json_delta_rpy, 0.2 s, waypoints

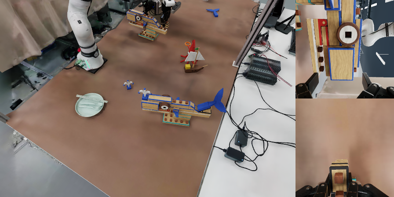R 351 3 161, 0 0 -100, -4 -100 0, 32. L 49 105 145, -24 -97 -1, 1 -1 100, 84. Camera 838 -1160 901, -28 50 -82, 88 48 -1

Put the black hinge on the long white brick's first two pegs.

{"right": {"position": {"x": -8.9, "y": -0.3, "z": -8.0}, "rotation": {"roll": 0.0, "pitch": 0.2, "yaw": -0.2}, "grip": 0.00}, "left": {"position": {"x": -0.4, "y": 0.5, "z": 0.0}, "rotation": {"roll": -0.1, "pitch": -0.6, "yaw": 0.2}}}
